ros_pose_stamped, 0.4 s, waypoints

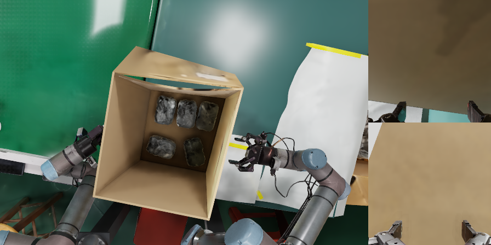R 522 -330 288, 18 97 17, 96 -22 19, 88. L 617 123 257, 57 -80 -19, -32 0 -95, 87. Camera 689 -168 1508, -5 2 -100, 0 -100 -2
right_pose: {position: {x: 0.5225, y: -0.3297, z: 0.2884}, orientation: {x: -0.455, y: -0.457, z: -0.633, w: 0.429}}
right_gripper: {position: 0.0876}
left_pose: {position: {x: 0.6172, y: 0.1228, z: 0.2571}, orientation: {x: -0.328, y: 0.697, z: -0.628, w: 0.110}}
left_gripper: {position: 0.0875}

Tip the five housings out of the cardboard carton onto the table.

right_pose: {position: {x: 0.5286, y: -0.3264, z: 0.2823}, orientation: {x: -0.470, y: -0.420, z: -0.630, w: 0.454}}
left_pose: {position: {x: 0.6257, y: 0.1112, z: 0.2515}, orientation: {x: -0.308, y: 0.698, z: -0.639, w: 0.103}}
